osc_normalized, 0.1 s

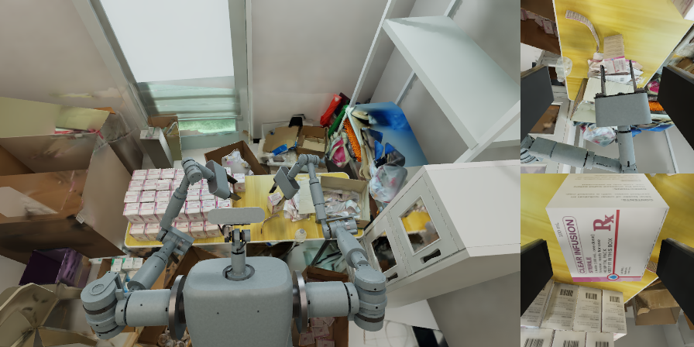R 578 -176 120, -17 38 -91, -92 -39 1, 82. L 507 29 342, 10 -52 -85, 98 18 1, 82. Camera -117 -45 1415, 55 -3 -83, -5 -100 1

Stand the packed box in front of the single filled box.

[-0.004, 0.000, -0.008, 0.000, 0.000, 0.000, -0.85, 0.000, 0.000, 0.000, 0.000, 0.000, 0.000, -0.87]
